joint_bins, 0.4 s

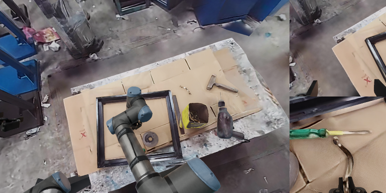R joints -47 -133 -77 -86 111 216, 470 1 16, -55 -1 -84, -2 100 0, 12. L joints -45 -54 -110 -86 71 42, 374 445 414, 46 0 -89, -1 -100 0, 87. Camera 352 -117 1098, 32 7 -95, 22 -98 0

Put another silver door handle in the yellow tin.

127 150 125 120 111 118 0 128 128 128 128 128 128 254
